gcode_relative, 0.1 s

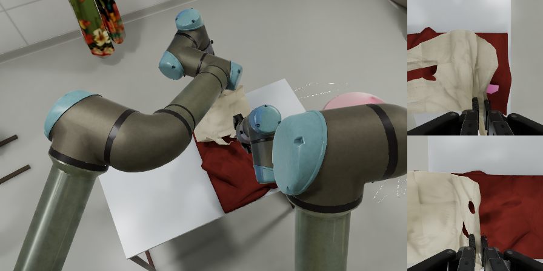R 569 -99 246, 29 10 -95, -90 -32 -31, 9. L 758 -30 261, -11 -25 -96, 95 24 -17, 9. Camera 74 52 1335, 42 -3 -91, -6 -100 0

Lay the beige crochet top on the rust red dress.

T1 G91 G1 X-1.3 Y-1.8 Z-5.6 A0.2 B-0.4 C0.0 S0.0
T2 G91 G1 X-1.7 Y-1.2 Z-1.7 A0.2 B-0.3 C0.0 S0.3
